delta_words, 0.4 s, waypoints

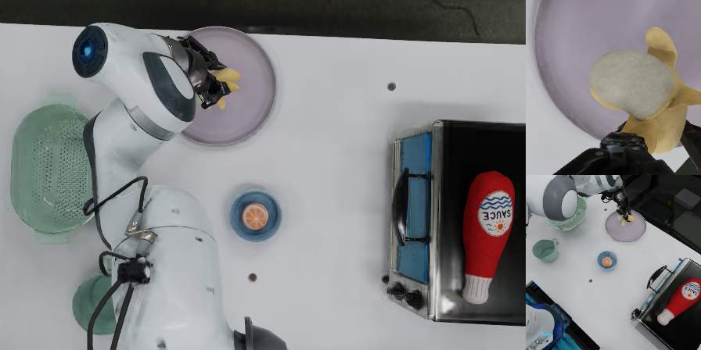R -38 969 248, 40 90 16, -36 0 93, 31. Camera 1063, 4 100 5, 100 -4 0

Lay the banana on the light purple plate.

R down 2 away 27 tipnear 1 ccw 2 close 31
